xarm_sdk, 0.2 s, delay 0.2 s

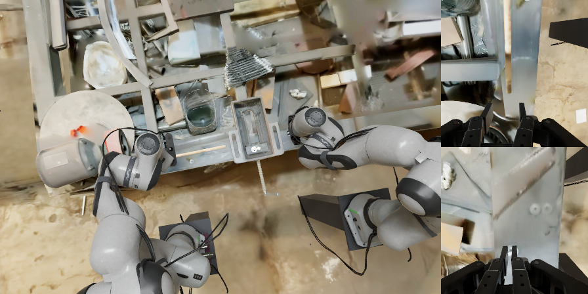R 389 -144 19, 1 1 -100, -100 -1 -1, 9. L 369 472 123, -1 22 -98, -100 -2 1, 40. Camera 230 204 1361, 11 -2 -99, -17 -99 0
right.set_servo_cartesian([388.6, -143.7, 18.8, -179.6, 0.4, -89.7])
right.set_gripper_position(82)
left.set_servo_cartesian([368.9, 472.1, 123.0, 179.4, 12.7, -89.0])
left.set_gripper_position(380)

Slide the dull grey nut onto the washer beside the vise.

right.set_servo_cartesian([386.5, -143.7, 19.2, -180.1, -0.2, -89.7])
right.set_gripper_position(5)
left.set_servo_cartesian([368.9, 472.1, 123.0, 179.3, 12.6, -88.9])
